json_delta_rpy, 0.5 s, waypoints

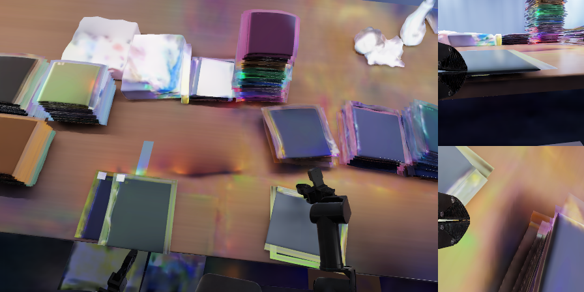R 589 -330 60, 51 28 -81, 49 -87 1, 0. L 225 391 24, 94 -22 -26, -26 6 -96, 0. Camera 78 34 1343, 47 3 -88, 10 -100 2

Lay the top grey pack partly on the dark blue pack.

{"right": {"position": {"x": -1.4, "y": 1.7, "z": -9.9}, "rotation": {"roll": 0.3, "pitch": 0.2, "yaw": 0.0}}, "left": {"position": {"x": 18.6, "y": 0.5, "z": 1.8}, "rotation": {"roll": 0.0, "pitch": -0.4, "yaw": 0.0}}}
